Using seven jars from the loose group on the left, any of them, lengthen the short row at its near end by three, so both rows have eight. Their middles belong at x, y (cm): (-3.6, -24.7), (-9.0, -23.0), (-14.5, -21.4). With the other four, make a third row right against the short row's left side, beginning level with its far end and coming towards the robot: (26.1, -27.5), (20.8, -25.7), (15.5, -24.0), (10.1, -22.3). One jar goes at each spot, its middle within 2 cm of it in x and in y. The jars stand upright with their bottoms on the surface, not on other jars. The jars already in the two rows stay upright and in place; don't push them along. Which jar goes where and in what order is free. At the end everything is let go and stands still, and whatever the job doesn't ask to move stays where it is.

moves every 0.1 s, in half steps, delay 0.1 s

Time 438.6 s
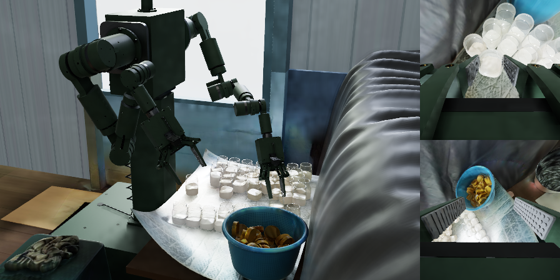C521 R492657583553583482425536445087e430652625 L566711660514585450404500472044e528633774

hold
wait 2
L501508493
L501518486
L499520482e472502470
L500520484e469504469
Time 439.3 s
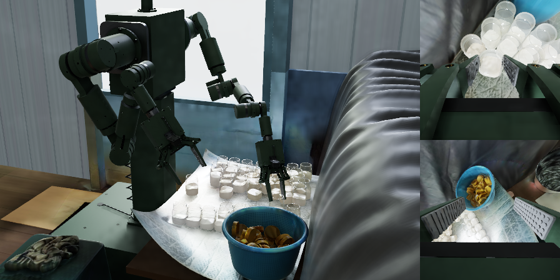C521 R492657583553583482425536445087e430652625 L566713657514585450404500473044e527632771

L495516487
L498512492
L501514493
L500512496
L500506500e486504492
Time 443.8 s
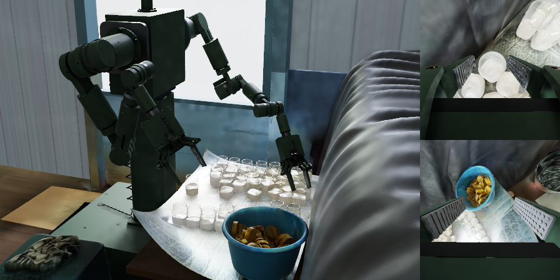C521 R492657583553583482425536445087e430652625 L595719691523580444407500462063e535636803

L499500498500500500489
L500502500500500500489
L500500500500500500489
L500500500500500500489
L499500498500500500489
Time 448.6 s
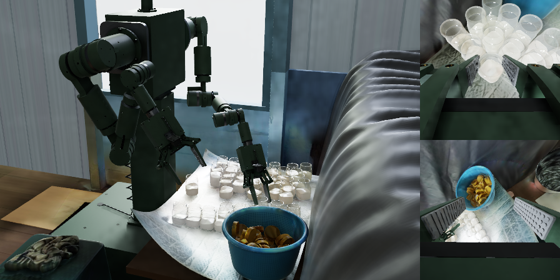C521 R492657583553583482425536445087e430652625 L553717660522580444407500463044e504648778

L500502500500500500514e483502493
L497502499500500500513
L500500500500500500510
hold
hold
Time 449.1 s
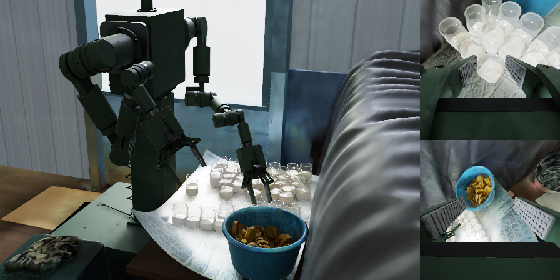C521 R492657583553583482425536445087e430652625 L553718660522580444407500463056e502648777

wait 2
L500488500
L500476500
L499474498
L499474498500500500508
L500472500500500500508
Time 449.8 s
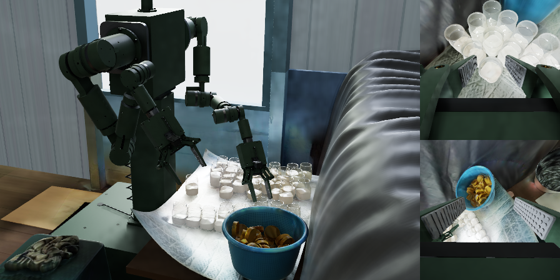C521 R492657583553583482425536445087e430652625 L553713660522580444407500463056e502648777

L500476500500500500507
L499488498e488500495
Le488502495
hold
hold
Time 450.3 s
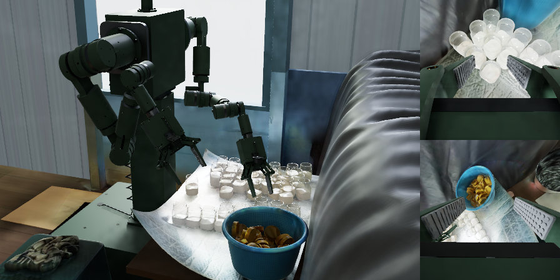C521 R492657583553583482425536445087e430652625 L553709659522580444407500463062e502648777

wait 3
L504502520501498502500e504504516
L510508569506492503500e520514550
L512512623515490506500e539516588
L502510658518490508500e547512611
L489506668520490507500e547504620
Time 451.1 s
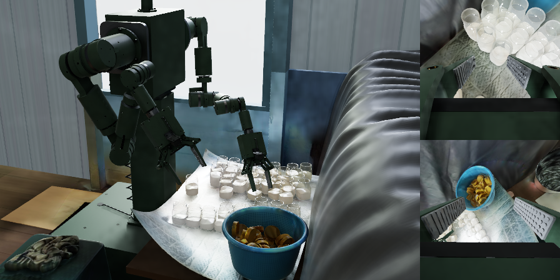C521 R492657583553583482425536445087e430652625 L554711679522585452410499457062e507650789

L480504643520494507500e541494601
L483500594512498505500e526492565
L496500534e508496527
L499502507
hold
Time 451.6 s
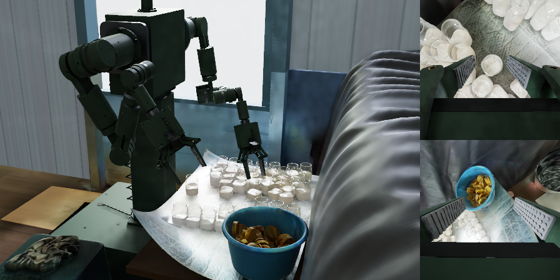C521 R492657583553583482425536445087e430652625 L551711705520590462411500454062e514650808

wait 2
L497512499
L497522499
L498524501e461516487
L498524501e452518483
L495520498
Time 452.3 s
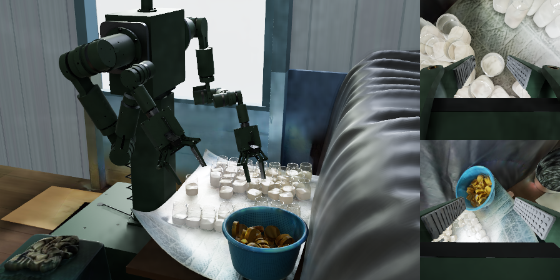C521 R492657583553583482425536445087e430652625 L551716705520590462411500454062e510651807

L497516499
L500516500e474508489
L500510500e470508487
L497504499501498502495
L500500500500500500495
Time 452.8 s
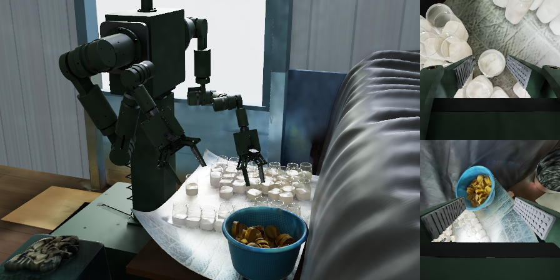C521 R492657583553583482425536445087e430652625 L550719705520590462411500454062e504653805

L500498500500500500495
L498500501500500500489
L499500498500500500489
L500502500500500500489
L502500499500500500489
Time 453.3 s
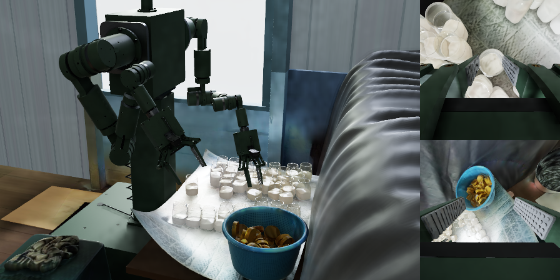C521 R492657583553583482425536445087e430652625 L550719704520591462412500453045e503654805

L499500503500500500495
L500500500500500500495
L499492498500500500495
L498480496500500500505
L497474495
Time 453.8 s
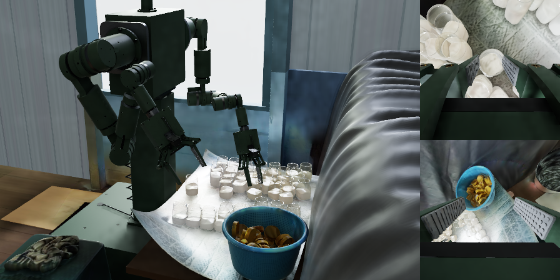C521 R492657583553583482425536445087e430652625 L550718705520591463412500453044e503654805

L497472490e484504479
L494474489e479504475
L493480490
L497490495
hold
